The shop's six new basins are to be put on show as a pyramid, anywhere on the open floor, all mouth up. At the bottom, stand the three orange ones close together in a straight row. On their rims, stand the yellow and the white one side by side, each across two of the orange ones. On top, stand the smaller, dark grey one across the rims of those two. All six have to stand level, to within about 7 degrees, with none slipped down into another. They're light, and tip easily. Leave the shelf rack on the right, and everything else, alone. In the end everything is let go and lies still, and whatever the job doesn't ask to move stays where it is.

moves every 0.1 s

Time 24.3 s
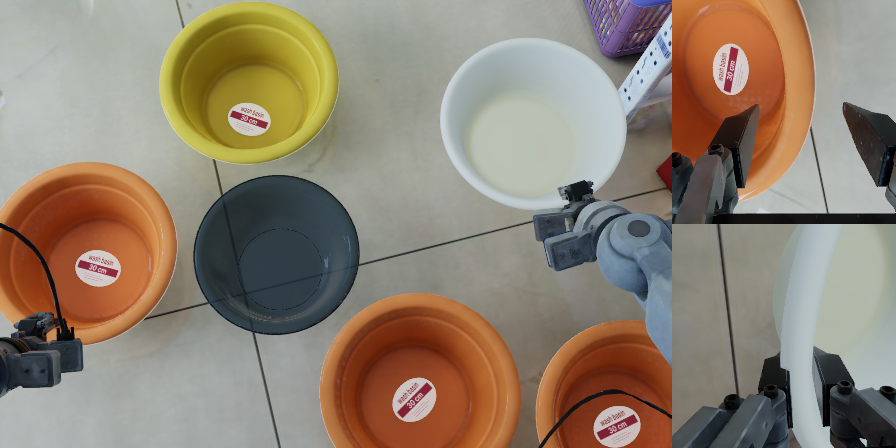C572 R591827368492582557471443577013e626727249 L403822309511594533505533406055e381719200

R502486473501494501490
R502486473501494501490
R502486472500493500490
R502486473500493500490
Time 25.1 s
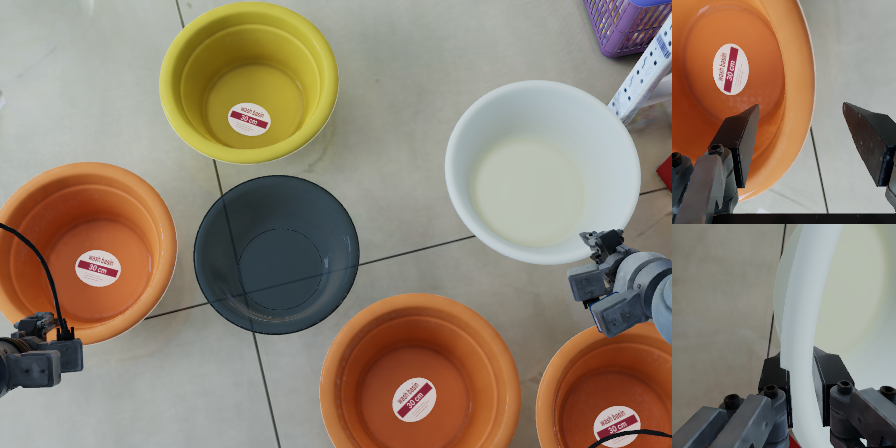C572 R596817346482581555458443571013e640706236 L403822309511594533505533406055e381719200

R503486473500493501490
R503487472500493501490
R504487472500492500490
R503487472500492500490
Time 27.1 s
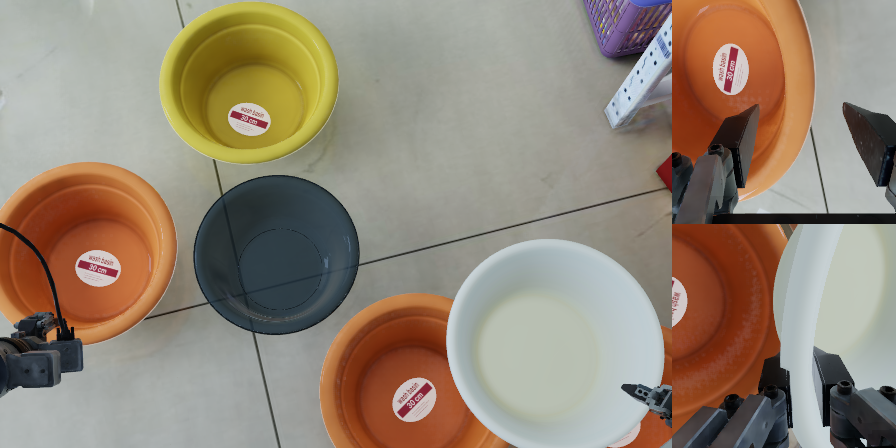C572 R601803289457581541430442542013e642654240 L403822309511594533505533406055e381719200

R499501475499496500490
R498501479
R500501488
R500500490500498499490
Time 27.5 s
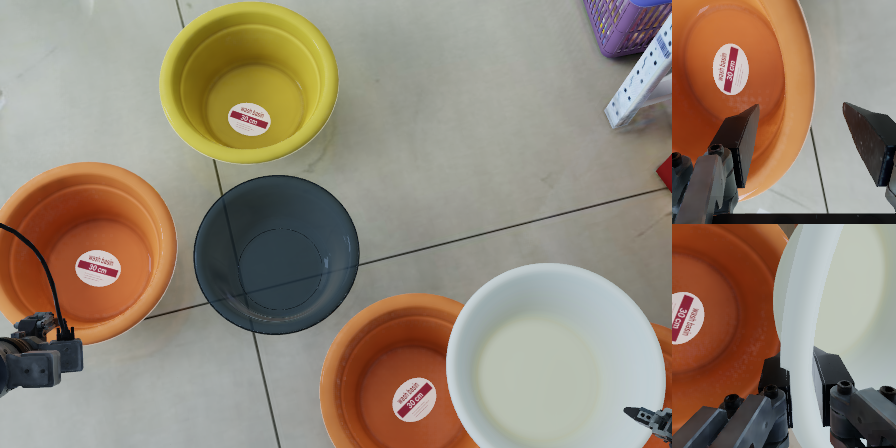C572 R601804281456581539429442540013e641652241 L403822309511594533505533406055e381719200

R499499490
R499500489
R499500490500499500490
R498500491
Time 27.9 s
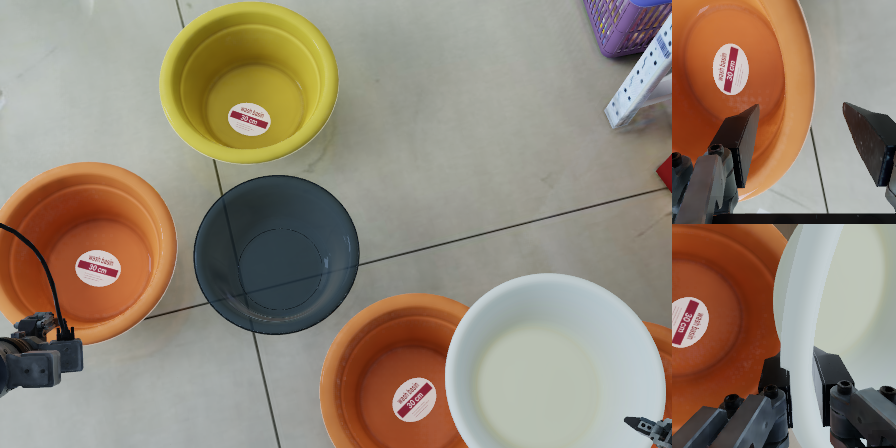C572 R601804278456581538428442538013e641652242 L403822309511594533505533406055e381719200

R499500491499498500490
R499500490
R500500493
R500501496
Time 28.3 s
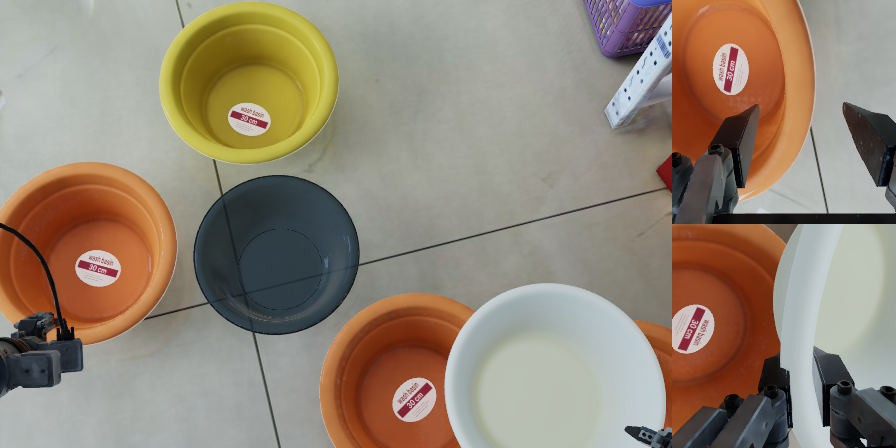C572 R601804275455581537427443538013e641652242 L403822309511594533505533406055e381719200

hold
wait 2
R500503499
R500505498
R501507498
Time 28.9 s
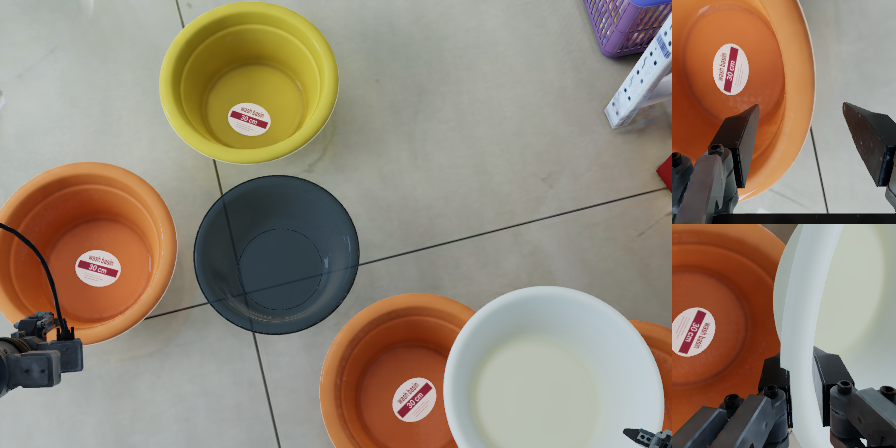C572 R601805274455581537427443538013e641653242 L403822309511594533505533406055e381719200

R503508499
R503508500
R503505500
R501505500
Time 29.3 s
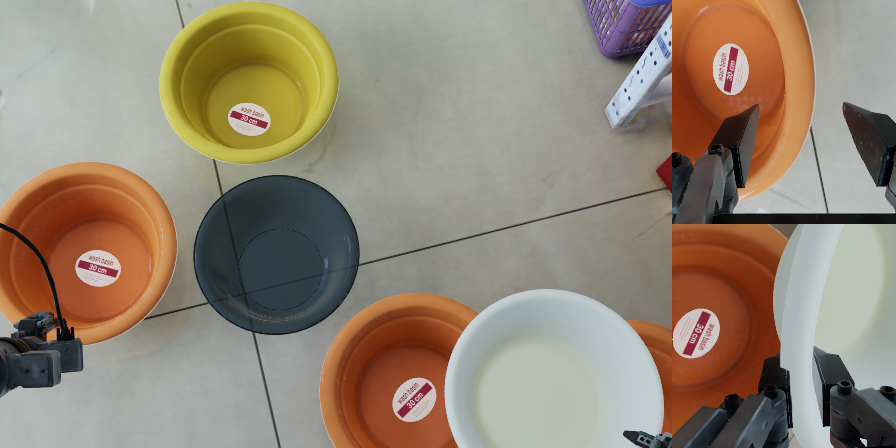C572 R602807274455581537427443538013e642655241 L403822309511594533505533406055e381719200

R501507500
R501508501
R502507501
R501507501
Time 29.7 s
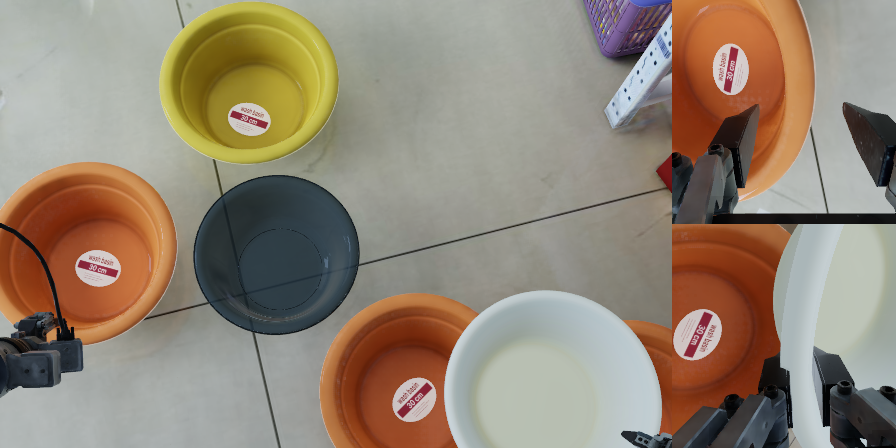C572 R602810274455581537427443538013e643658240 L403822309511594533505533406055e381719200

R500508500
R500506500
R501503500500500500540
R503502501500500500540
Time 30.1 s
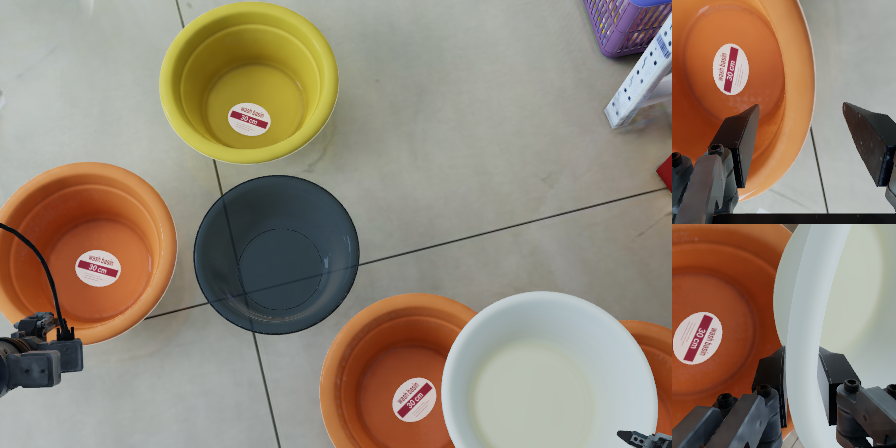C572 R601811274455581537427442538028e643660239 L403822309511594533505533406055e381719200

R502501500500500500535
R501501500500500500516
hold
hold
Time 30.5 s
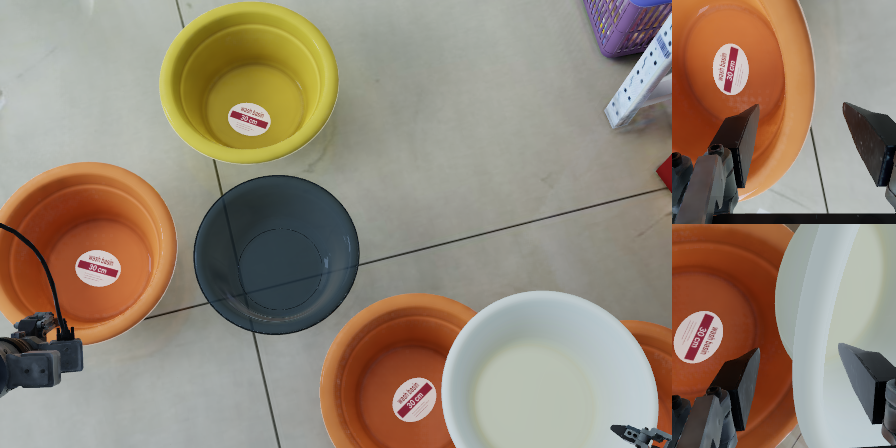C572 R602812274455581537428442538054e643659240 L403822309511594533505533406055e381719200

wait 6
R507486493
R515472487
R518460488
R513454494499498500500
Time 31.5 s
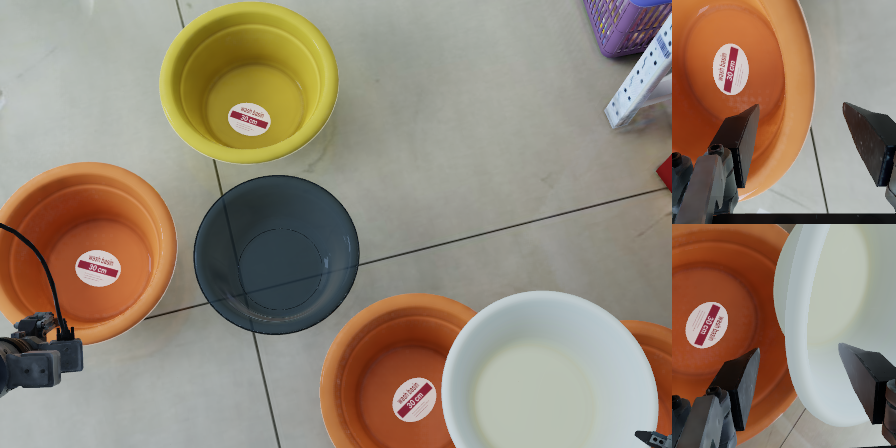C572 R607800271454581537427442537054e639648244 L403822309511594533505533406055e381719200

R500454513
R490460529500498500500
R480465537501497501500
R481470537501497501500
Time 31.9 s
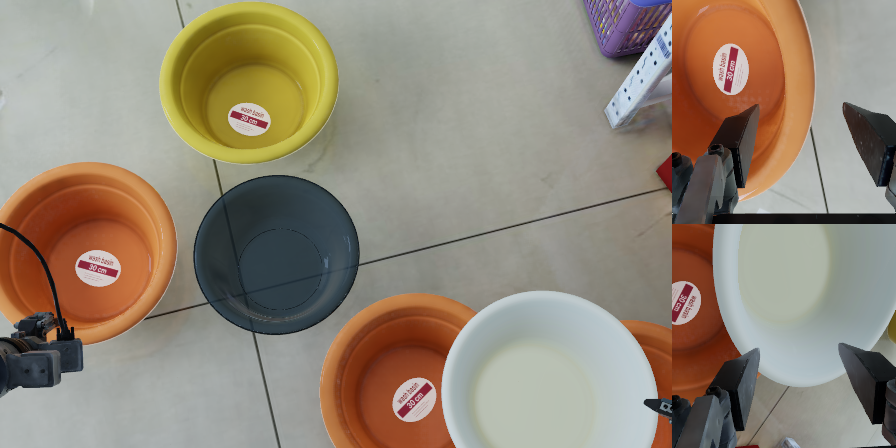C572 R605786280453581535426442535054e632634248 L403822309511594533505533406055e381719200

R481473536501497501500
R482473536501497500500e485479506
R482474535501497500500e485481506
R482475533500496501500
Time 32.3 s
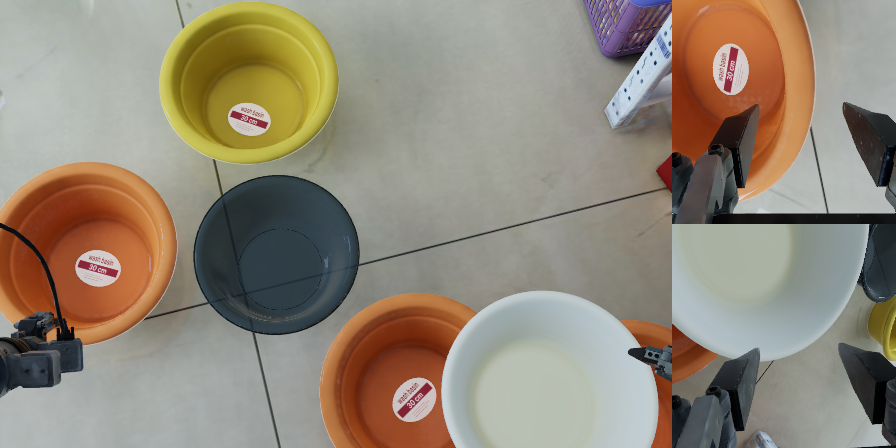C572 R597774296451581533425442532054e626625249 L403822309511594533505533406055e381719200

R483479529500497501500
R485481529501497500500
R483486526
R482488526501498500500
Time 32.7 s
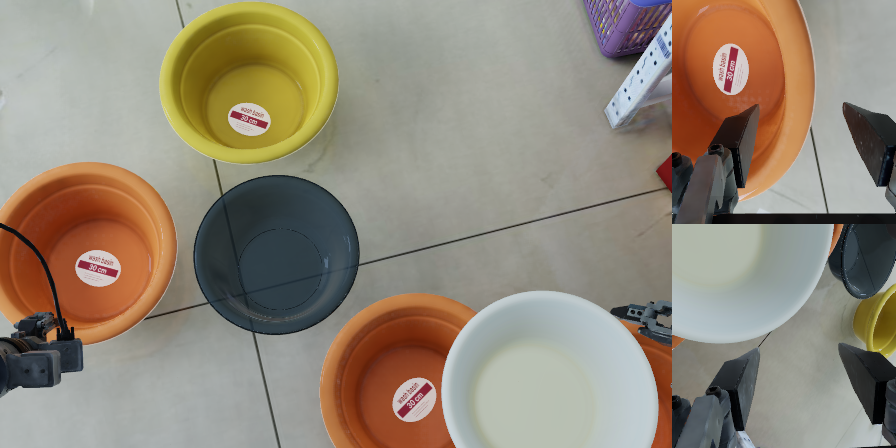C572 R591767307450580532425441529054e624622250 L403822309511594533505533406055e381719200

R479492524501497501500
R478495524500497501500
R478499524500498500500
R477501523501498500500
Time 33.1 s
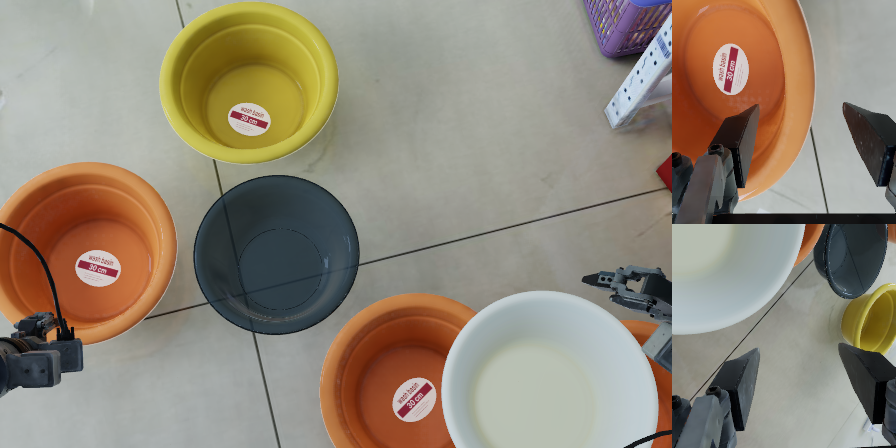C572 R583766315448580530424441527054e624623253 L403822309511594533505533406055e381719200

R476505520501497501500
R476508519
R476511518500498500500
R475512517500497500500
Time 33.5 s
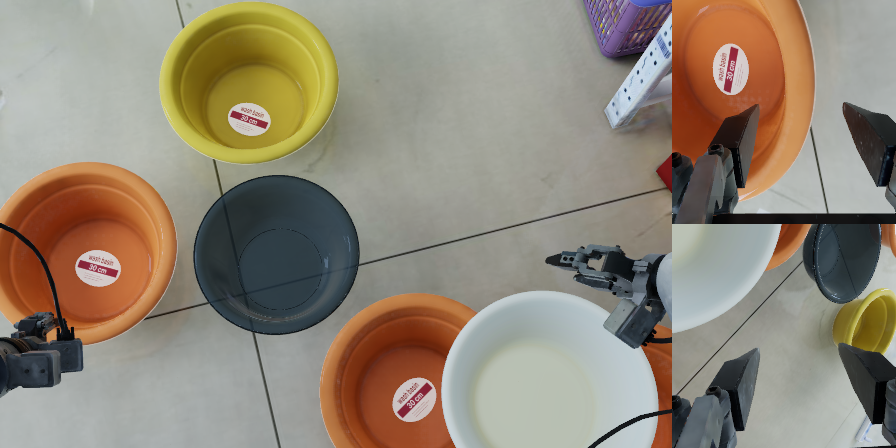C572 R572770323447580528423440524054e626630260 L403822309511594533505533406055e381719200

R475514515
R476516514501498501500e505522518
R476518512500497501500e503523520
R478519512
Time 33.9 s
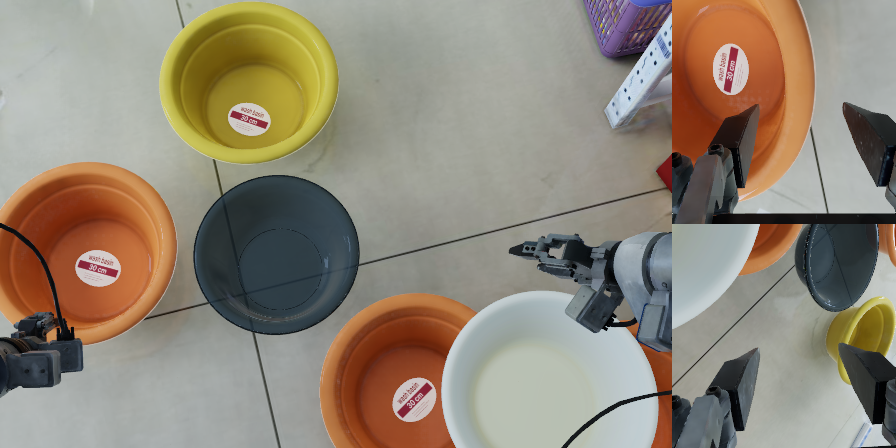C572 R562776328445579527423440521054e627638268 L403822309511594533505533406055e381719200

R477519511501498500500
R477520509
R478522508500498500500
R478522507500497500500
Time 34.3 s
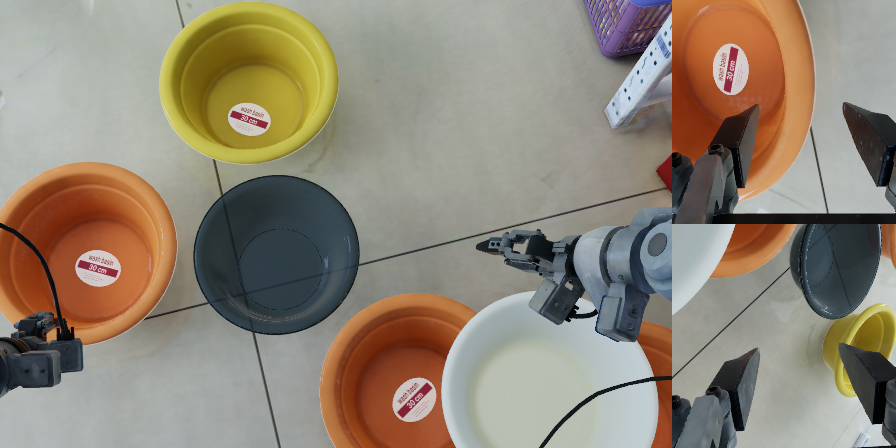C572 R553785332444579526423439518054e623645279 L403822309511594533505533406055e381719200

R478523507
R478522507500498501500
R479523506
R480524507500498500500
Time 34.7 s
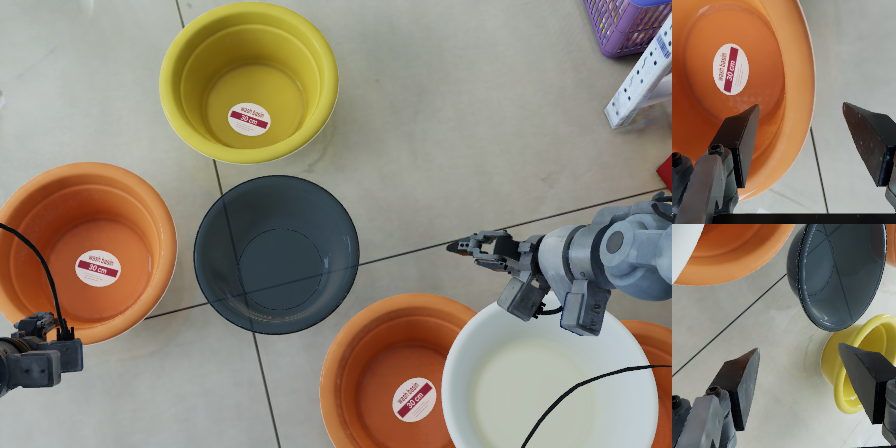C572 R544794334443579524423439516054e617653289 L403822309511594533505533406055e381719200

R479524506
R479523506501498500500
R479524505501497500500
R479524505
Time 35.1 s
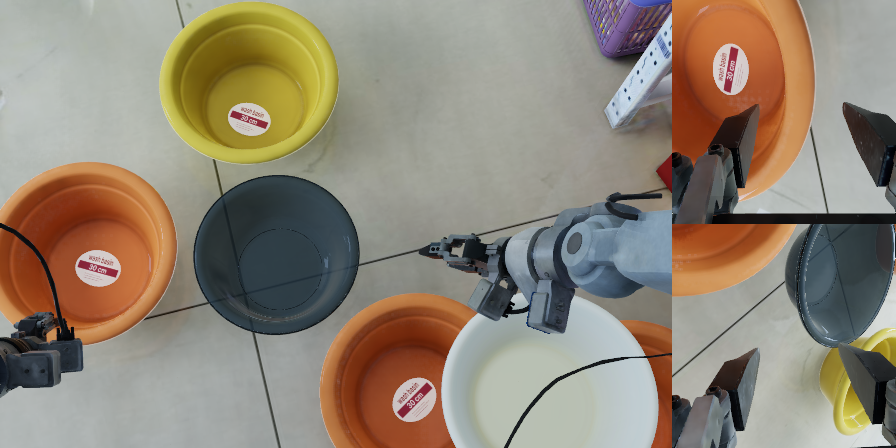C572 R537802336442579522422439514054e611660297 L403822309511594533505533406055e381719200

R479524506500499501500
R479523505500498501500
R480524506
R479524507501499500500
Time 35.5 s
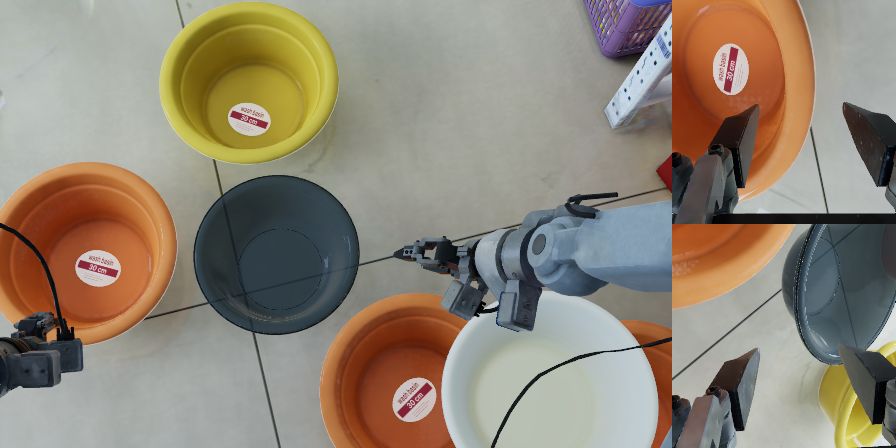C572 R528812337441578521422438512054e604669303 L403822309511594533505533406055e381719200

R481522505
R484518504500499500500
R487514505
R492508504
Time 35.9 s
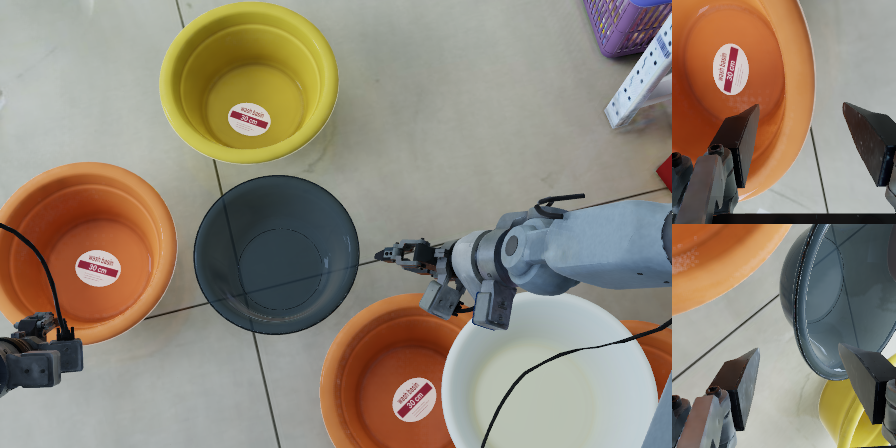C572 R522819339441578520422438511054e598677307 L403822309511594533505533406055e381719200

R493507502500499500500
R493507502
R492507502
R494506501
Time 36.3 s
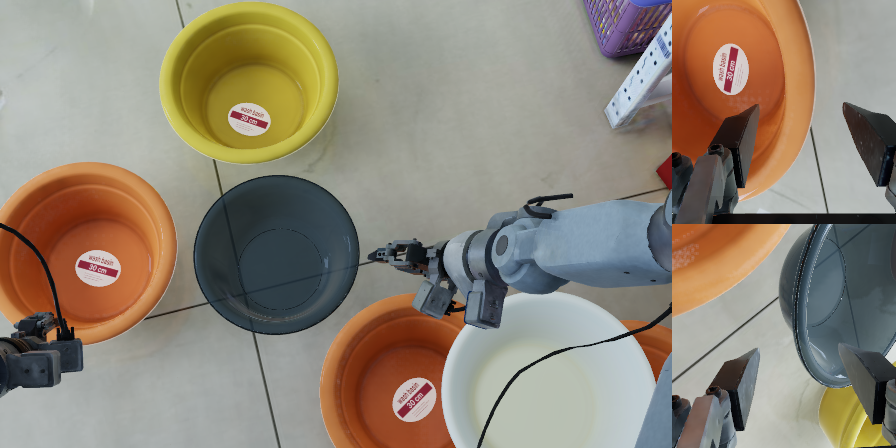C572 R519823339441578520422439510054e595680308 L403822309511594533505533406055e381719200

R494505501
R494505502
R494505502e487503506
R496504502501499501500e487501506
